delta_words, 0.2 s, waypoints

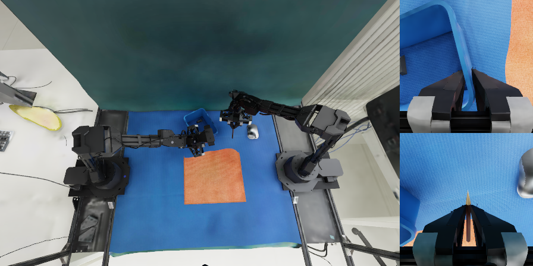R 161 859 408, 2 99 -10, 99 -4 -17, 5. L 2 882 336, 45 83 33, 23 25 -94, 6. Camera 944, -2 92 40, 100 2 0

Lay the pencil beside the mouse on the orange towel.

R right 23 down 15 away 13 tipaway 1 ccw 7 tipleft 1 close 5 L right 0 tipaway 0 close 6
